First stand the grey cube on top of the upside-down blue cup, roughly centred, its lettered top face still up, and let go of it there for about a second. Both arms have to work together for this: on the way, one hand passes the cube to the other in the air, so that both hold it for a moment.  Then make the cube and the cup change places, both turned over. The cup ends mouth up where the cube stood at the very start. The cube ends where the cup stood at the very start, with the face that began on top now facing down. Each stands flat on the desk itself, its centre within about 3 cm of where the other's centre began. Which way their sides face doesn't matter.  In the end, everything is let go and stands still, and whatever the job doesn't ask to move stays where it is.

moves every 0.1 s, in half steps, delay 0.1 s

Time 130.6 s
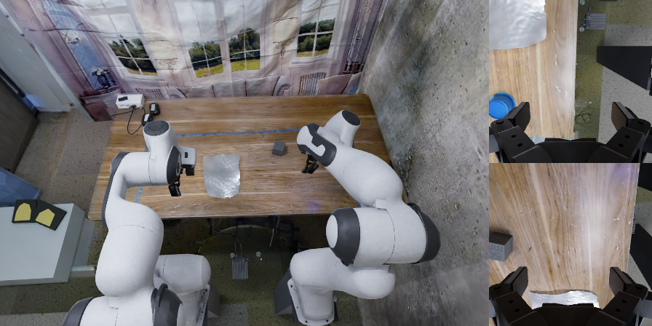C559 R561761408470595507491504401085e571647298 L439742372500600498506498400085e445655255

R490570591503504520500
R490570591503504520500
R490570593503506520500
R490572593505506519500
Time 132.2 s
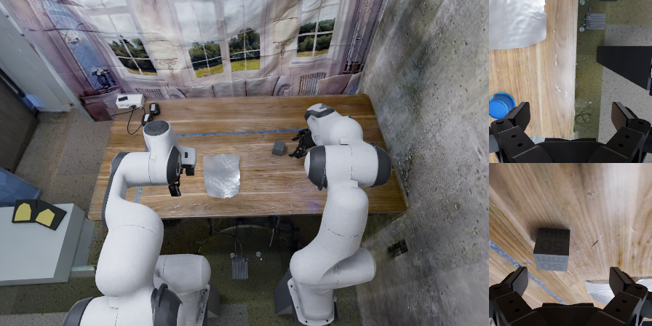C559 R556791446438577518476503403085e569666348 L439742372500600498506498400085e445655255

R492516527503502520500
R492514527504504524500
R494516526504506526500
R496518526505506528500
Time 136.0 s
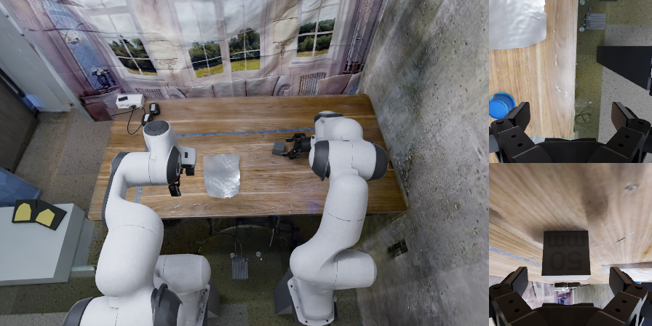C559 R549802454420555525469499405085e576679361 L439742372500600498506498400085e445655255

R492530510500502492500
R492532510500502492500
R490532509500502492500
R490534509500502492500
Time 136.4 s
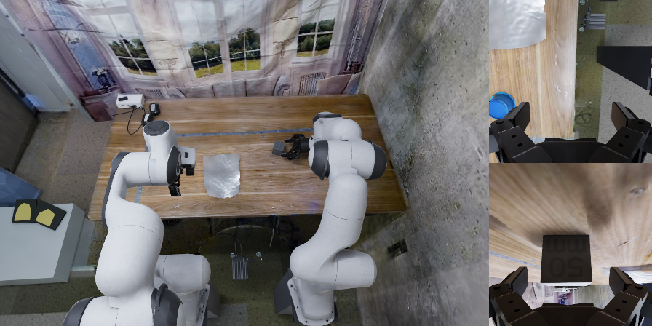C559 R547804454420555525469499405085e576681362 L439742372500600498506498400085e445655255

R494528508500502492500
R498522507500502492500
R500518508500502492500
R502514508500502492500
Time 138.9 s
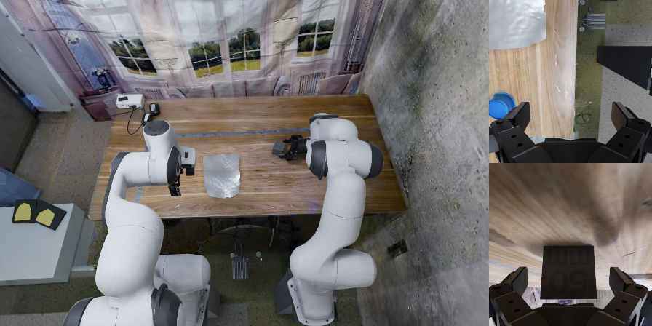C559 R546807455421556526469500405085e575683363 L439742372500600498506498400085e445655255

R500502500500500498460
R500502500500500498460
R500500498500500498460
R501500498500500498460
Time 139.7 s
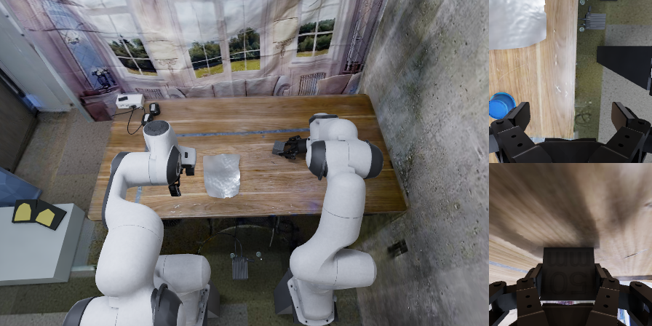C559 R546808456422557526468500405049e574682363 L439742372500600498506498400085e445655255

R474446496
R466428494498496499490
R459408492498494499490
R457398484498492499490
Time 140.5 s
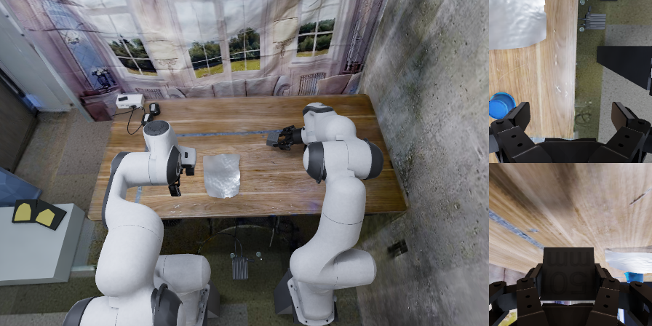C559 R537791459421557524472502404049e570675358 L439742372500600498506498400085e445655255

R449434459496492499490 L499500504
R440434457494490500490 L500500508
R428440452494490500490 L497504536
R417444448496490499490 L495506563
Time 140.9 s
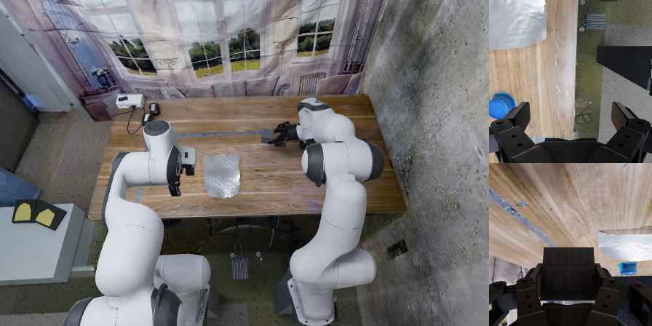C559 R529783457420557521476502403049e568670354 L439742372500600498506498400085e445654256

R412454445496490499490 L495512588
R412464444496490499490 L492516601
R414472443495490497490 L492520607
R416478445497490497490 L490520610496502499500
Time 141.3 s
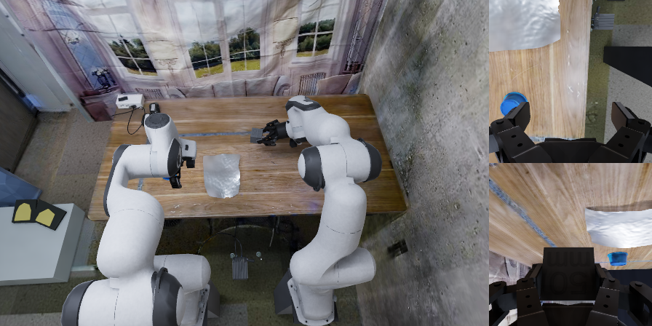C559 R515777453419556516482501402049e564667350 L439741381500600500506500400085e445651264

R416480445497490497490 L490520610
R415480447497492497490 L488520610
R415478447497492497490 L488518610
R415478449498492499490 L488518610
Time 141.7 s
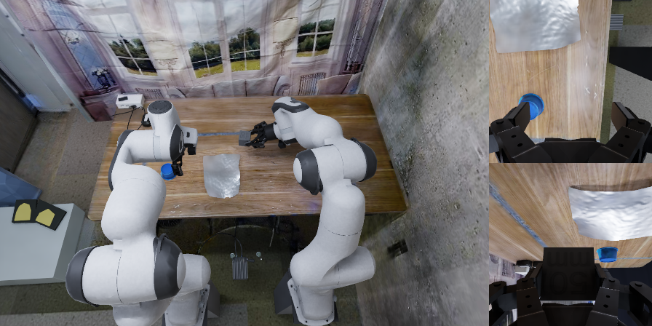C559 R501776448418557511488501401049e560666349 L439743395500600500506500400085e444647280

R415476449498492499490 L486520611498502500500
R416478451498492499490 L486520611
R416478453498494499490 L484520611
R416478453498494499490 L484520611
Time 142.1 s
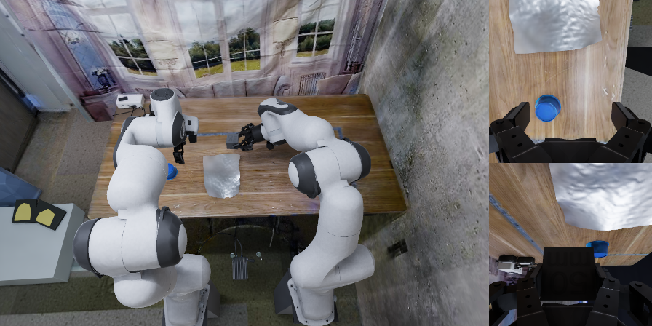C559 R487774442418557506493501400049e556665347 L438744409500600500506500400085e443647294

R415476455498494499490 L484530609
R414476460498494500490 L485538605500502500500
R413476464498494500490 L489560589
R412476468500494500490 L491578572
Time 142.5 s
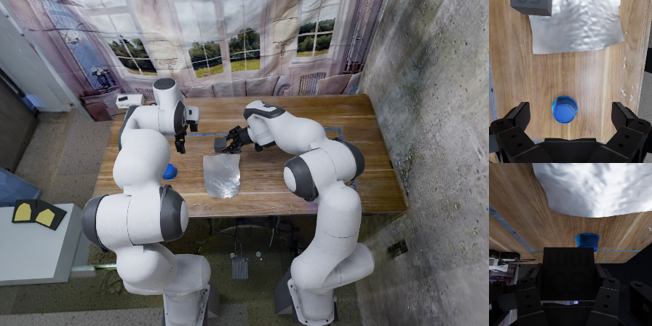C559 R474772436418557501498500400049e553665346 L437747422501600500506500400085e442648307

R409480473500492500490 L496592550
R410484477500492500490 L500596533
R435490485 L501574520
R443496494 L501550514
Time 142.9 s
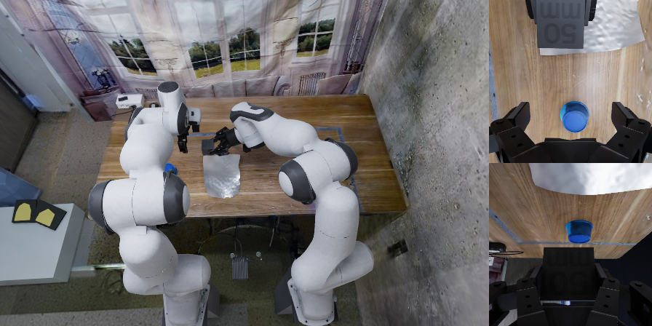C559 R460769432418557498503501400049e549665345 L437759428501600500506500400085e442651317

R452500497 L502530508
R454500499 L501520506
R461500499 L501514504
R469500499 L503520503
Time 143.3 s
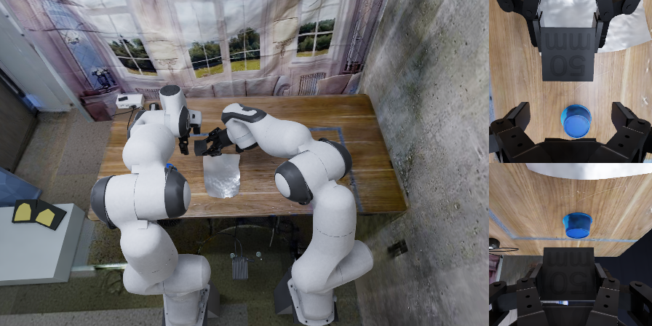C559 R453769431418557497504501400049e546667345 L437763429501600500506499400085e441652320

R473500500 L503526503
R478498501 L503532503
R478498501 L504534501
R477498499 L504536501
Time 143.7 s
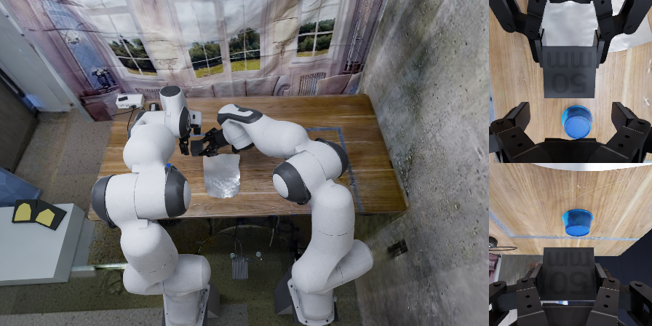C559 R449769430418557497504501400049e545668346 L437764430501600500506500400085e441652321

R475498500 L504536501
R475498500 L504534501
R475498500 L504534501
R482498500 L502528501
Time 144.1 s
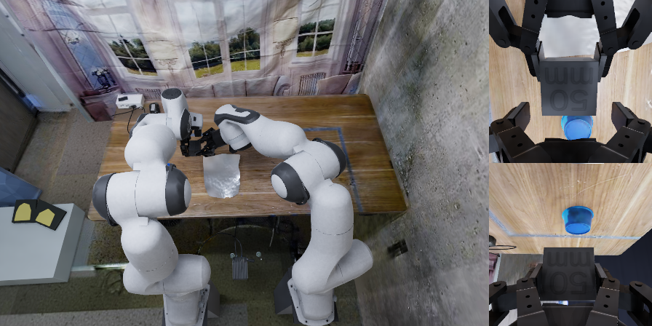C559 R446769430418557497504501400049e544668346 L438767430501600500506500400085e441653322

R488500501 L502522501
R494500501 L502516501
R496498501 L502514501
R496498501 L502512500
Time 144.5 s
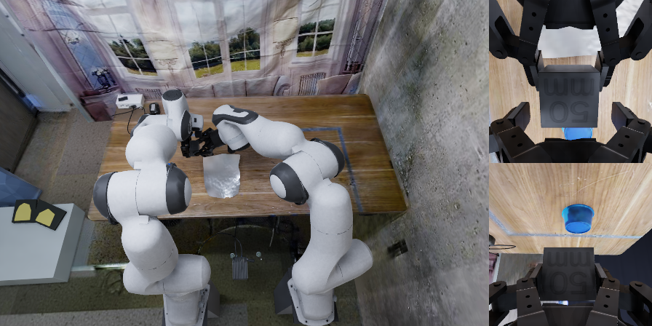C559 R445769430418557497504501400049e543669347 L438769430501600500506500400085e441653323

R496496501 L500508500
R496498501 L498504500
hold
hold
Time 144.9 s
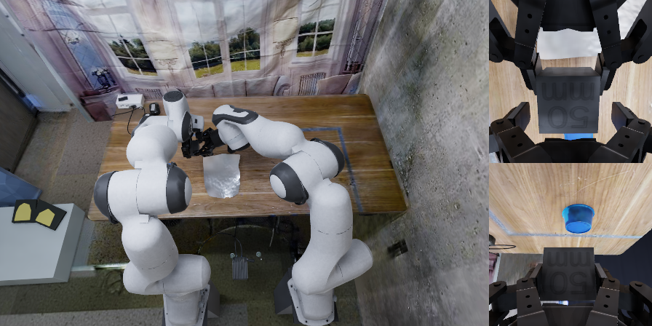C559 R445769430418557497504501400049e543669347 L438770430501600500505500400085e441654323

hold
hold
hold
hold
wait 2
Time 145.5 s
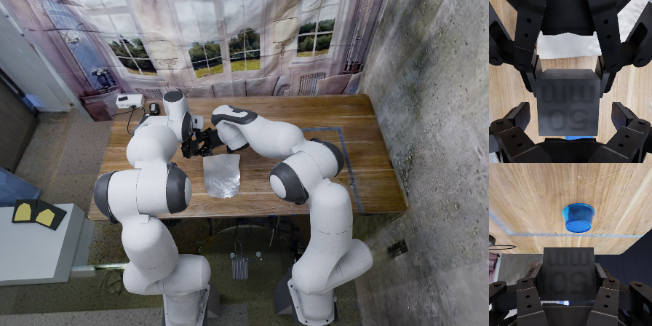C559 R444769430418557497503500400049e543669347 L438770430501600500505500400085e441654323

hold
hold
L500500500500500500460
L500502500500500500460
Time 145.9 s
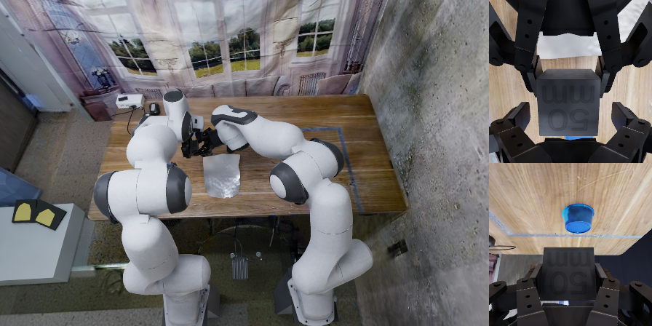C559 R444769430418558497504500400049e543669347 L438770430501600500505500400084e441654323

L500500500500500500460
L500500500500500500460
L500500500500500500460
L500500500500500500460
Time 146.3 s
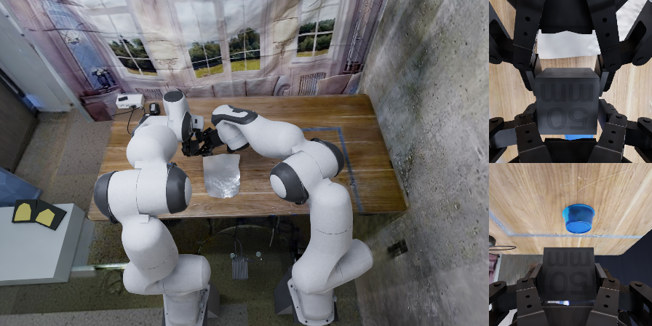C559 R444769430418558497504500400049e543669347 L438770430500600500505500400052e441654323

L501502496498500500460
L501502496498500500460
L501502496498500500460
L501502496
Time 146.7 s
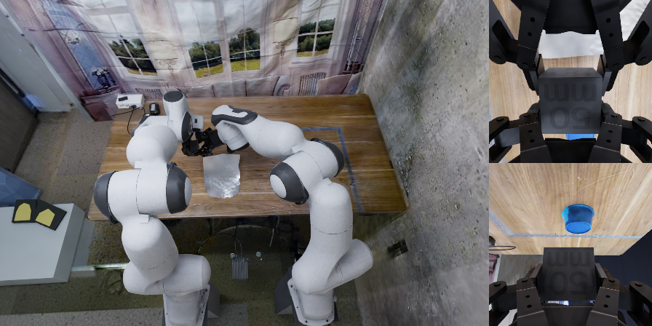C559 R444769430418558497504500400049e543669347 L438770430500600501505501400049e441654323

L501502496
L501502496
R502498500498498500536 L501502496
R500498500498498500536 L501502496
R502498500498498500536 L501500496
R502498500498498500529
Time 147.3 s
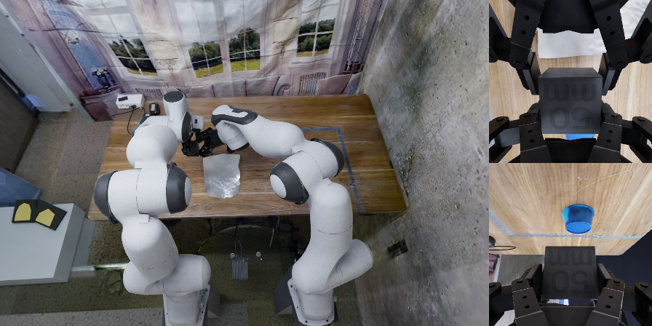C559 R444769431418558497503500400060e543669347 L438771430500600500505500400049e441654324

R501500496498498500521 L502496500
R498502492498498500513 L502494501
R514488490494498501500 L483500498
R533476490489500505500 L464508495
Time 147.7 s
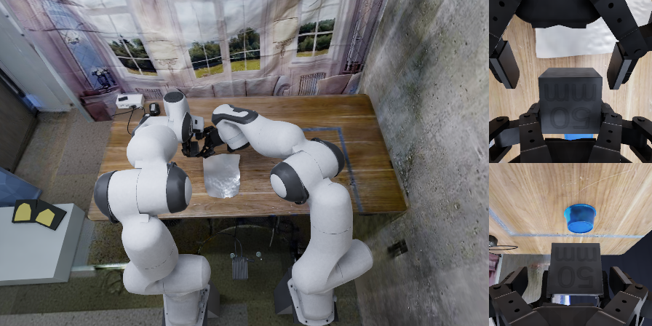C559 R445769431418557498503500400085e544669347 L438771430500600500505500400049e441654324

R534474487476504510500 L445514493
R533474484463508515500 L432518492
R526478479453512518500 L427520495
R517482477450514521500 L429520497
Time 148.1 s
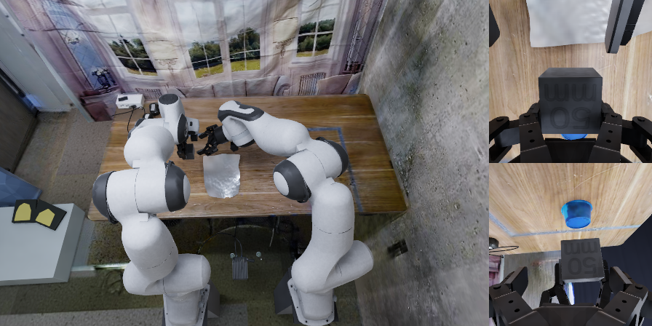C559 R448766432416553494500489401085e546669348 L431773427500600498506498400049e440654324

R510486475448516521500 L432520498506504499490
R508490475448516523500 L434520500506504499490
R506492476446516524500 L434520500506504499490
R507492478446516524500 L434520500506502499490
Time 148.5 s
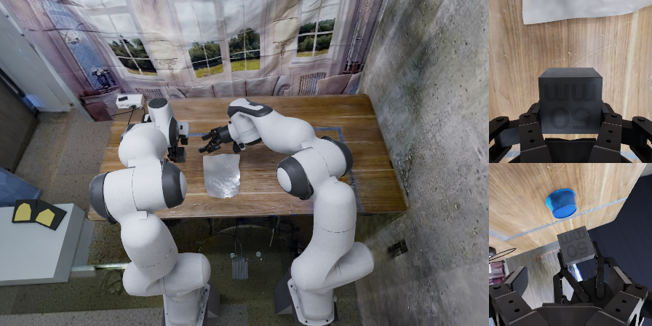C559 R451764431410543490494465407085e549670350 L421777425499600497506497400049e438655325

R507492480446516524500 L434520500506502499490
R507490480446516524500 L434520500506502499490
R507488480446516524500 L436522501508502498490
R507488480447516526500 L438526501508502498490
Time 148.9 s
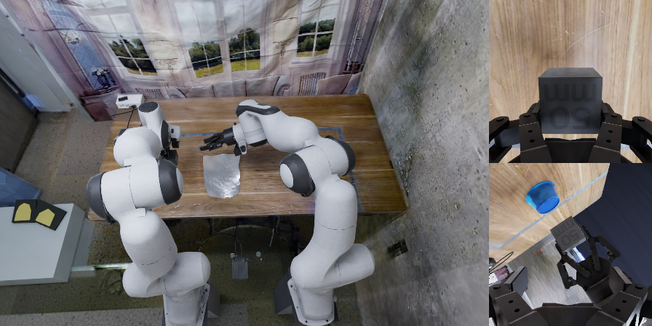C559 R452763430406531488491441420085e551671352 L412780424499600497505497400049e435656327

R507488480449516525500 L447536503507502496490
R507488480449516525500 L456546505505502497490
R507488480448516523500 L473554507505500497490
R507488480452514522500 L486554510505500497490
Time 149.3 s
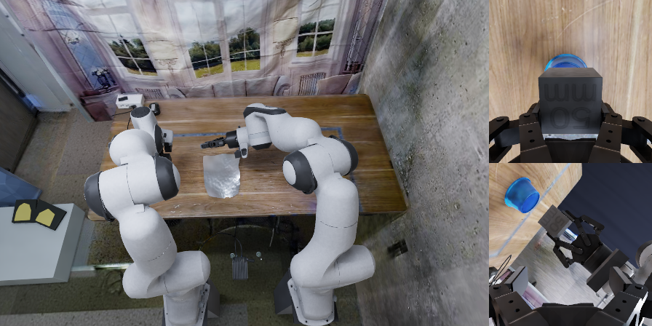C559 R453762429402518491492422438085e554672354 L404786422499600497505497400049e433657330

R506488482461512518500 L495544514507500496490
R506488482460512520500 L498532515507500496490
R508488482456514521500 L498520515507500496490
R509488479452516524500 L498514515507502496490
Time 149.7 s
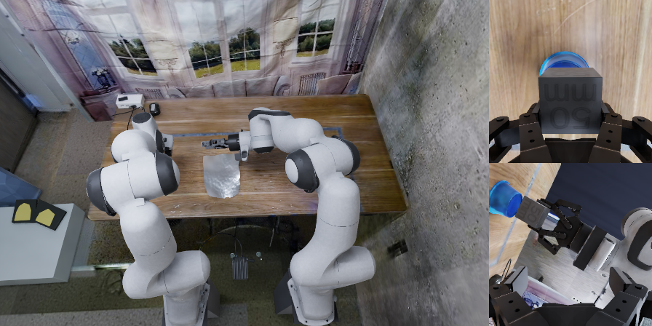C559 R454761429400508495495410457085e556673355 L403793422499600497505497400049e432660334

R511490479450518525500 L498512515507502496490
R512490481449518525500 L498514515507500496490
R512488481448518523500 L499516515508500498490
R514488480448518523500 L499516515508500498490
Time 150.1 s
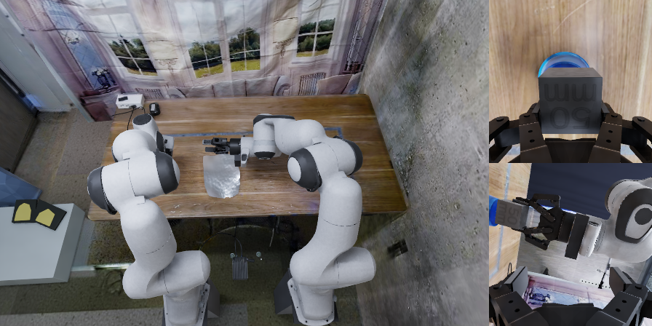C559 R455760427400497503502402480085e557673355 L403796422499600497505497400049e431661335

R514488480448518523500 L499518513508500498490
R512490483464512519500 L499510513507500496490
R510490483478508512500 L499504513507500496490
R509490487489504507500 L501504512505500497490
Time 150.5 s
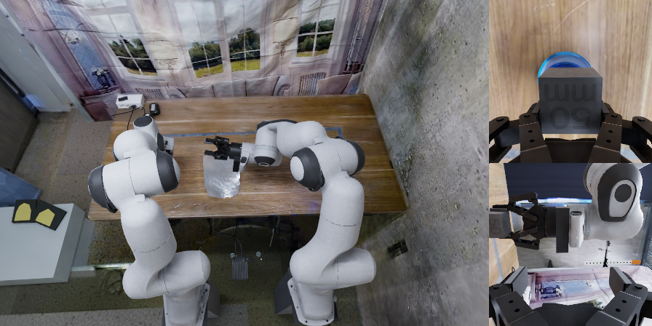C559 R455759427401490512510401502085e559673356 L403798422499600497505497400049e431662336

R508490490495504505500 L499504513505500497490
R507490488497504505500 L499504513505500497490
R507490488 L499504513505500497490
R507492486 L499504513505500497490
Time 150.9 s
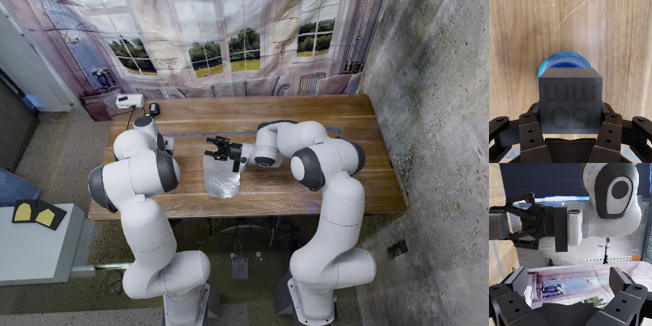C559 R455759427401489513511401505085e559673356 L403798422499600497505497400049e431662336

R507492486 L499502513505500497490
R507492488 L499504511506500499536
R507492488 L498504509504500499536
R507492488 L500502506504500499536
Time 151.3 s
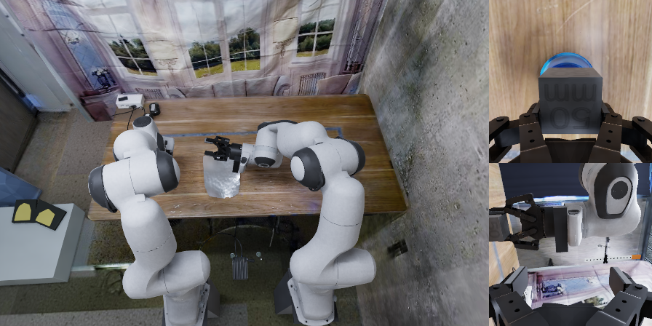C559 R455759427401489513511401505085e559673356 L403798423500600498505498400052e431662337

R507492488 L500500506504500499529
R507492488 L500496506504500499521
R507492488 L499494504504500499513
R506494490 L499494504
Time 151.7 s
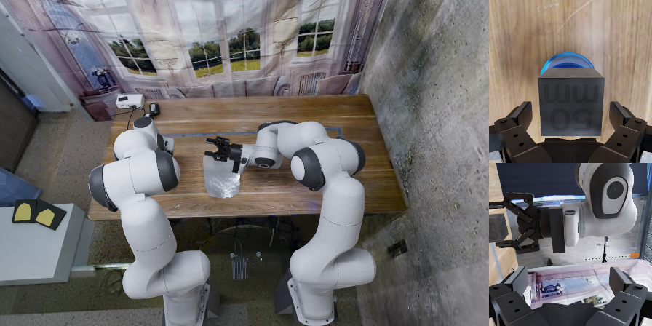C559 R456759426402488514513401506085e559673355 L403799423499600499505499400083e431662337

R504494493 L499494504
R503496495 L499494504
R501496498 L501494504
L501494504
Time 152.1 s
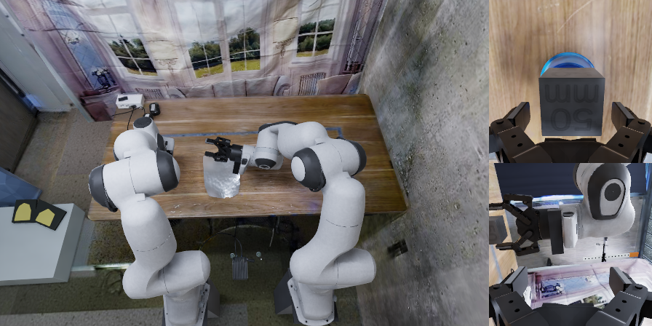C559 R456758425402488514513401506085e559672355 L403799423499600499505499400085e431662337

L500496502
L500496502
L500496502
L500496502
L500496502
L500496502
L500496500
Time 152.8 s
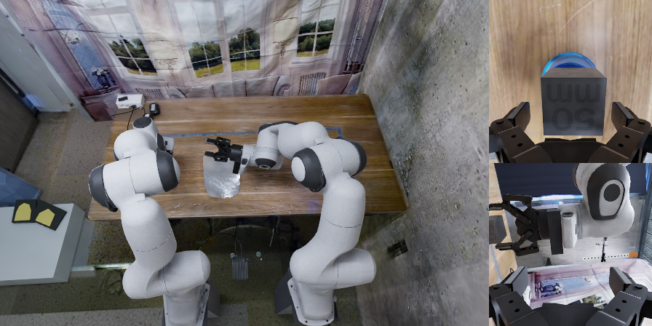C559 R456758425402488514513401505085e559672354 L403799424500600500505500400085e431662337

hold
hold
hold
L500498498500500500460
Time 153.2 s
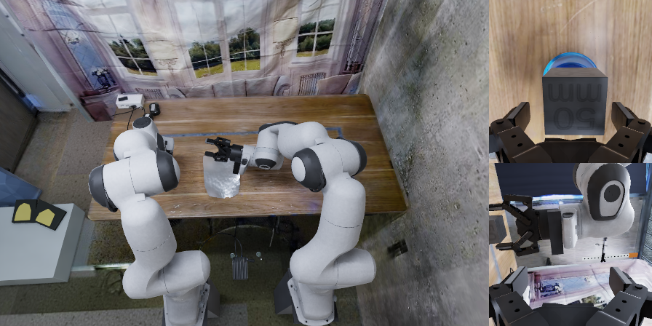C559 R456758425402488514513401505085e559672354 L403799424500600500505500400085e431662337

L501498498500500500460
L501498498500500500460
L501496498500500500460
L500496498500500500460
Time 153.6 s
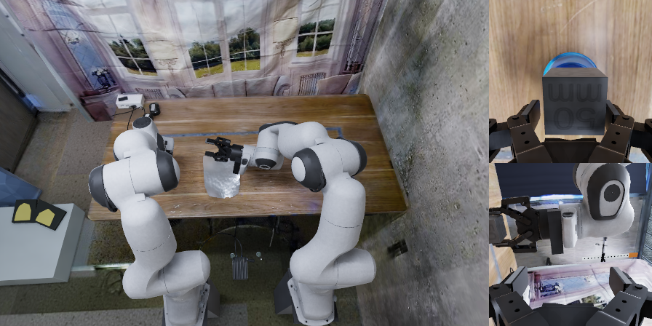C559 R456758425402488514513401505085e559672354 L403799424500600500505500400060e431662337

L500496498500500500460
L500498498500500500460
L501498498500500500460
L501468498501498489460
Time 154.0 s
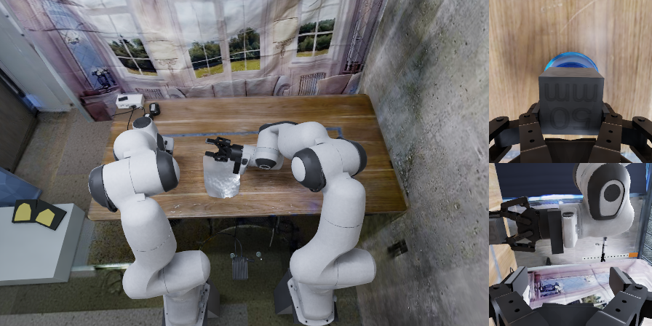C559 R457758425402488514513401505085e559672354 L403799424500600500505500400049e431662337

L503438497503496481490
L501436496502498483490
L502426493503496472490
L511424493503494464490
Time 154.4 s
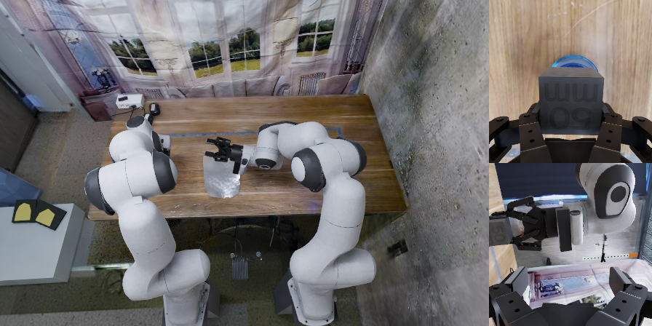C559 R456758425402488514513401505085e559672354 L403794424507600503507503400049e430661334

L519426493505494453490
L518424491506494451490
L525426492508494449490
L529426491509494446490
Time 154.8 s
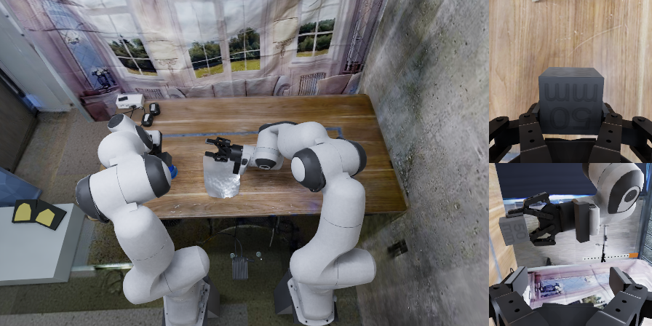C559 R456758425402488514513401505085e559672354 L404785423528596508512505401049e427658329

L535426491509494446490
L539428490509494446490
L541428490509494446490
L543428489509494446490
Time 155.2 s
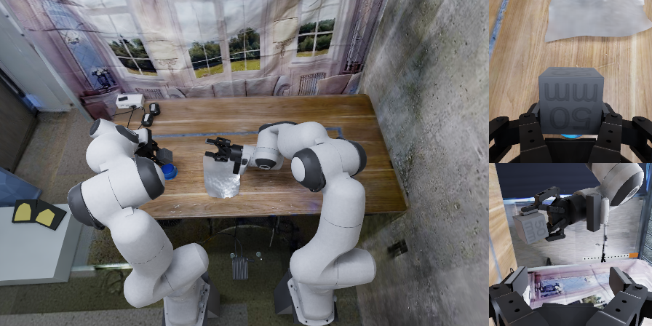C559 R456758425402488514513401505085e559672354 L408776422552584515519506402049e424657325

L543428489509494446490
L543430491509494446490
L548432494509494446490
L552436495509494446490
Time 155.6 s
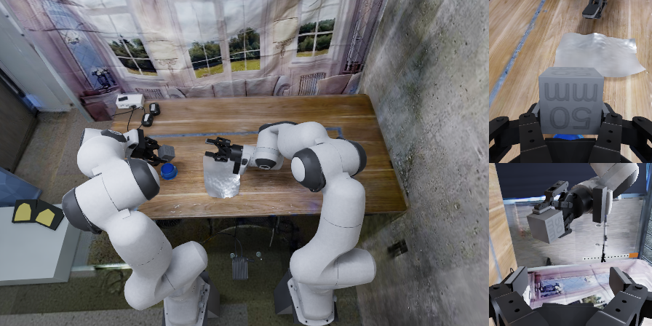C559 R456758425402488514513401505085e559672354 L414768421571567523525506403049e422657324

L560450500509494446490
L565462503509496446490
R490500502 L568480508509496444490
R480498503 L569490512511496444490
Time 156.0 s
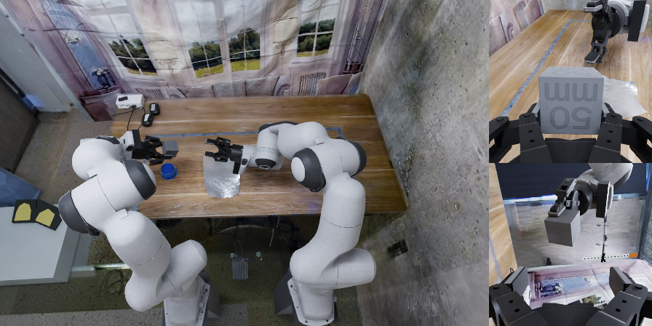C559 R456758425402488514513401505085e559672354 L421760422584545530532505405049e419657324

R460496506 L567498514509496446490
R441494511 L566500517510496448490
R449498511 L546498511505498464490
R446504513 L532496506502502477490
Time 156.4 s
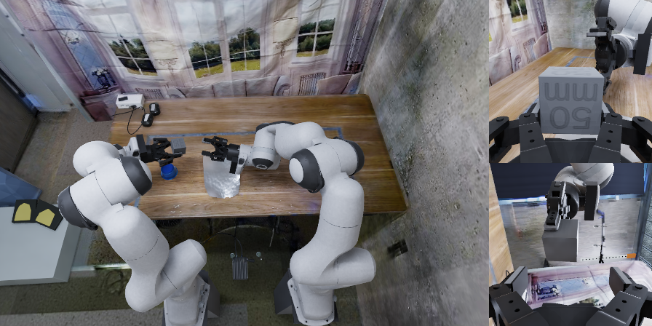C559 R452756425402486514514401504085e557672354 L431760425591522536537502407049e416661328

R449510517 L521492501501504487490
R453514520 L515486501502504491490
R459514518 L517484502500504492490
R466516519 L519486501500504494490
